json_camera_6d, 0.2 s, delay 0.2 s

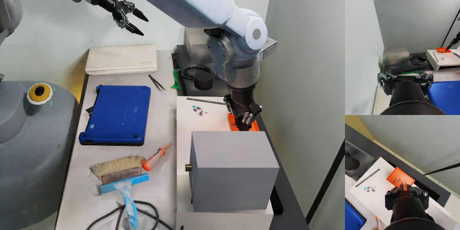R 179 42 839, 18 66 73, 62 50 -60, 13. L -87 -289 1111, 81 49 32, -9 64 -76, 103. Camera 656, 0 -77 -64
{"right": {"position": [0.179, 0.042, 0.839], "rotation": [0.759, -0.568, 0.320, 0.625, 0.496, -0.603], "gripper": 0.013}, "left": {"position": [-0.087, -0.289, 1.111], "rotation": [0.576, -0.593, -0.563, -0.089, 0.639, -0.764], "gripper": 0.103}}

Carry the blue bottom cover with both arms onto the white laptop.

{"right": {"position": [0.179, 0.026, 0.824], "rotation": [0.758, -0.570, 0.316, 0.624, 0.496, -0.604], "gripper": 0.013}, "left": {"position": [-0.087, -0.289, 1.111], "rotation": [0.576, -0.593, -0.563, -0.089, 0.639, -0.764], "gripper": 0.103}}
